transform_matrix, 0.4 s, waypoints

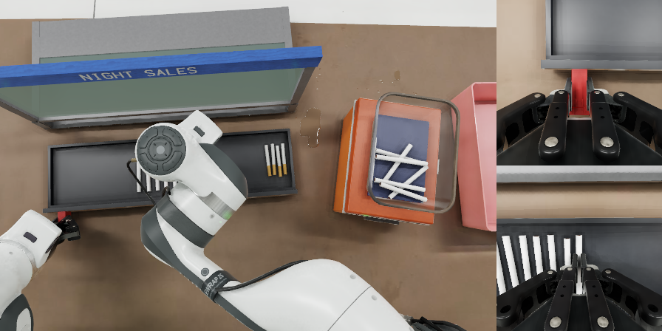R 586 134 32, 12 2 -99, 7 -100 -1, 7. L 449 401 44, 34 3 -94, 9 -100 0, 18. Camera 446 18 877, 15 -2 -99, 0 -100 2
right matrix: 0.990 0.072 0.124 0.586 0.070 -0.997 0.022 0.134 0.125 -0.013 -0.992 0.032; gripper: 0.007
left matrix: 0.937 0.086 0.340 0.449 0.082 -0.996 0.026 0.401 0.341 0.003 -0.940 0.044; gripper: 0.018

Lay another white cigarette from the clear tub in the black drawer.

right matrix: 0.988 0.073 0.134 0.583 0.073 -0.997 0.010 0.129 0.134 0.000 -0.991 0.036; gripper: 0.000
left gripper: 0.000
